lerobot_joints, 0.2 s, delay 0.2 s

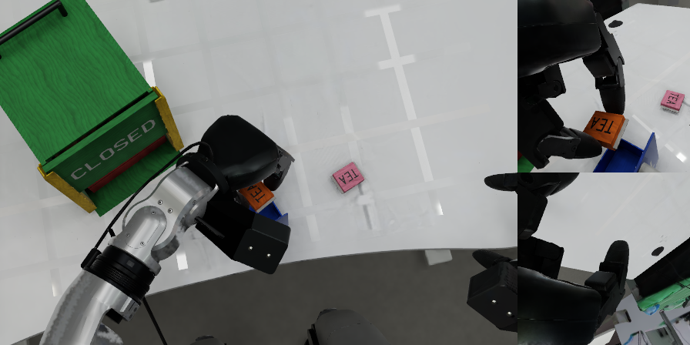R joints 44 -42 -21 -48 -3 26 -11, 202 -234 181, 46 49 -74, 88 -32 34, 70, tips -12 46 131, -11 127 129, -47 46 61. L joints -50 33 -56 17 25 -11 -19, 301 11 105, -17 -5 -98, -43 90 3, 29, tips 2 -66 128, 1 -102 134, -43 -44 60. Camera 124 45 951, 23 -5 -97, -20 -98 0
{"right_j1.pos": 44.5, "right_j2.pos": -41.6, "right_j3.pos": -20.8, "right_j4.pos": -47.9, "right_j5.pos": -3.0, "right_j6.pos": 25.5, "right_j7.pos": -11.2, "right_grip.pos": 71, "right_thumb_x.pos": -12.1, "right_thumb_y.pos": 45.8, "right_thumb_z.pos": 131.1, "right_index_x.pos": -11.1, "right_index_y.pos": 127.0, "right_index_z.pos": 129.3, "right_middle_x.pos": -46.6, "right_middle_y.pos": 45.6, "right_middle_z.pos": 60.5, "left_j1.pos": -49.6, "left_j2.pos": 33.3, "left_j3.pos": -56.3, "left_j4.pos": 17.1, "left_j5.pos": 25.0, "left_j6.pos": -10.6, "left_j7.pos": -19.2, "left_grip.pos": 31, "left_thumb_x.pos": 1.5, "left_thumb_y.pos": -65.7, "left_thumb_z.pos": 127.7, "left_index_x.pos": 1.4, "left_index_y.pos": -101.6, "left_index_z.pos": 134.0, "left_middle_x.pos": -43.1, "left_middle_y.pos": -43.6, "left_middle_z.pos": 59.7}

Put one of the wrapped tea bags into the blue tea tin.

{"right_j1.pos": 44.5, "right_j2.pos": -41.6, "right_j3.pos": -20.8, "right_j4.pos": -47.9, "right_j5.pos": -3.0, "right_j6.pos": 25.5, "right_j7.pos": -11.2, "right_grip.pos": 76, "right_thumb_x.pos": -12.0, "right_thumb_y.pos": 46.5, "right_thumb_z.pos": 131.2, "right_index_x.pos": -10.9, "right_index_y.pos": 126.2, "right_index_z.pos": 129.4, "right_middle_x.pos": -46.5, "right_middle_y.pos": 45.6, "right_middle_z.pos": 60.4, "left_j1.pos": -47.0, "left_j2.pos": 27.4, "left_j3.pos": -62.7, "left_j4.pos": 38.1, "left_j5.pos": 32.2, "left_j6.pos": -29.7, "left_j7.pos": -1.3, "left_grip.pos": 0, "left_thumb_x.pos": 1.5, "left_thumb_y.pos": -65.7, "left_thumb_z.pos": 127.7, "left_index_x.pos": 1.4, "left_index_y.pos": -101.8, "left_index_z.pos": 134.0, "left_middle_x.pos": -43.1, "left_middle_y.pos": -43.6, "left_middle_z.pos": 59.6}
